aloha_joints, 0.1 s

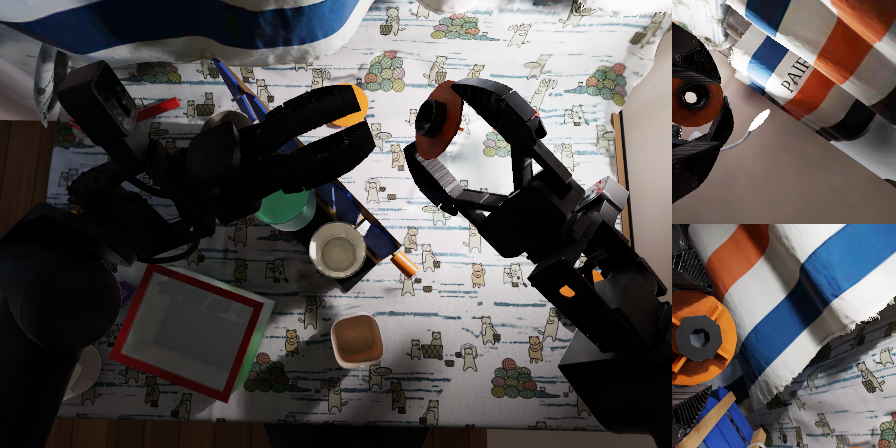R joints 38 -19 2 -123 -134 29 -9, 328 -67 298, 74 67 -6, -39 37 -84, 81. L joints 24 22 -5 -123 46 23 -50, 307 16 341, 35 -92 17, -80 -20 57, 53. Camera 157 24 691, 15 2 -99, 2 -100 -1
[0.426, 0.389, -0.087, -2.142, 0.802, 0.394, -0.878, 0.50, 0.658, -0.334, 0.031, -2.147, -2.337, 0.515, -0.156, 0.77]

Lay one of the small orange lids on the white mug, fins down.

[0.426, 0.390, -0.087, -2.142, 0.803, 0.393, -0.878, 0.50, 0.668, -0.349, 0.057, -2.166, -2.373, 0.488, -0.148, 0.37]
